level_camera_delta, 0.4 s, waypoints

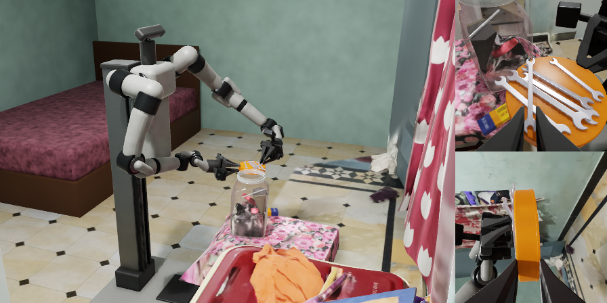R 43 765 1893, 97 15 21, -15 99 -2, 20. L 152 748 1920, -52 43 -74, -83 -5 56, 10. Camera 950, 0 34 94, 100 0 0

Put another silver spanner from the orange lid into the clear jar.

R501499499501500495486 L505468501501498500490
